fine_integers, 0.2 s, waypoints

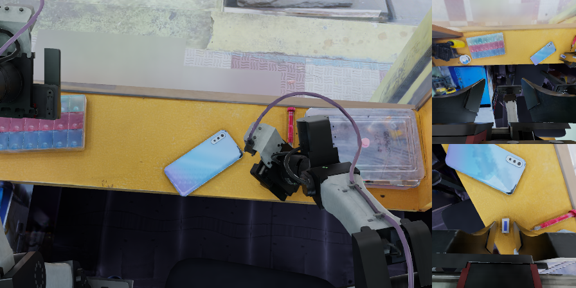R 273 -109 18, 27 60 -76, 90 -43 -1, 42. L 273 295 315, 47 0 -88, -1 -100 0, 87. Camera -42 -23 1086, 33 3 -94, 8 -100 0
27278,-10882,1849,-22260,-14039,-8214,4202,27269,29487,31529,30449,-119,7653,8700

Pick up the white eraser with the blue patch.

27361,-11052,1858,-22420,-14000,-8165,4092,27265,29486,31531,30449,-119,7653,8700
